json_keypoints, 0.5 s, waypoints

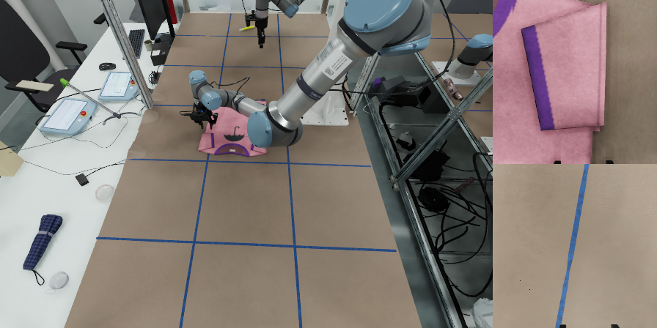R 345 -435 141, 0 0 -100, 16 -99 0, 44. L 632 172 17, 0 1 -100, 100 -5 0, 45. Camera 379 1116 1001, 3 -58 -81, -100 -3 -1
{"right": {"points": [344.7, -434.6, 260.5, 339.6, -403.3, 140.5, 349.8, -466.4, 140.6]}, "left": {"points": [631.7, 171.5, 137.4, 664.3, 170.7, 17.5, 599.7, 173.7, 17.4]}}

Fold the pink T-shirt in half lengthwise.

{"right": {"points": [344.8, -434.8, 260.5, 339.8, -403.4, 140.4, 349.9, -466.6, 140.6]}, "left": {"points": [631.9, 171.0, 136.7, 643.9, 170.9, 16.7, 619.8, 172.1, 16.7]}}
